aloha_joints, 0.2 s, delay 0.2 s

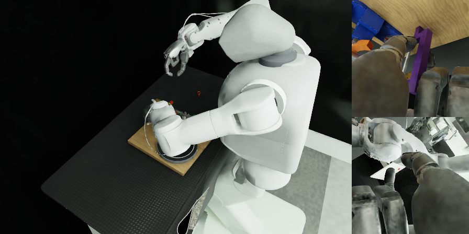R joints 120 -43 -32 92 -62 11 26, 429 -24 352, -39 57 -73, -81 -58 -2, 21, tips -41 -82 195, -37 -107 193, -21 -77 97, -3 -80 91, 17 -87 79. L joints 72 -27 -8 74 -96 -2 -20, 500 32 75, 0 -26 -97, 100 -7 2, 21, tips -43 85 193, -41 112 193, -20 80 101, 0 82 92, 19 85 84. Camera -75 837 1086, 35 -61 -71, -86 -51 1
[1.254, -0.470, -0.131, 1.288, -1.670, -0.036, -0.357, 0.22, -0.043, 0.085, 0.193, -0.041, 0.112, 0.193, -0.020, 0.080, 0.101, 0.000, 0.082, 0.092, 0.019, 0.085, 0.084, 2.088, -0.758, -0.562, 1.612, -1.084, 0.186, 0.462, 0.22, -0.041, -0.082, 0.195, -0.037, -0.107, 0.193, -0.021, -0.077, 0.097, -0.003, -0.080, 0.091, 0.017, -0.087, 0.079]

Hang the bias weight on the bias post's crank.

[1.290, -0.529, -0.117, 1.376, -1.653, 0.000, -0.383, 0.25, -0.042, 0.086, 0.193, -0.041, 0.112, 0.193, -0.020, 0.080, 0.101, 0.000, 0.082, 0.092, 0.019, 0.086, 0.084, 2.088, -0.758, -0.562, 1.612, -1.084, 0.186, 0.462, 0.24, -0.041, -0.082, 0.195, -0.037, -0.106, 0.193, -0.021, -0.077, 0.097, -0.003, -0.080, 0.091, 0.017, -0.087, 0.079]
